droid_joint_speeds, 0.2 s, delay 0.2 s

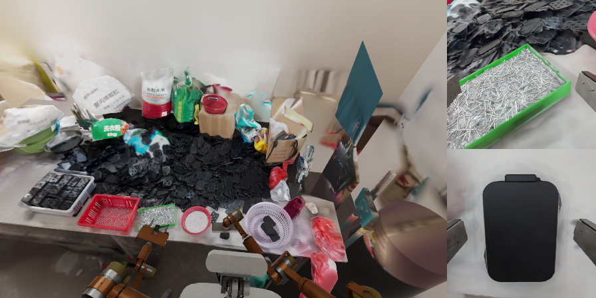R joints 164 -110 -106 -60 -4 96 36, 457 47 33, 26 3 -97, 10 -100 -1, 74. L joints 84 99 -87 -116 27 32 -9, 429 437 115, 93 -4 -37, -15 -95 -28, 84. Camera -92 30 1322, 70 5 -71, 8 -100 1

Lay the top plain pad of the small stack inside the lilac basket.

[0.01, 0.02, -0.05, 0.00, 0.05, 0.01, 0.03, 0.13, 0.00, 0.00, 0.00, 0.00, 0.00, 0.00, 0.00, 0.01]
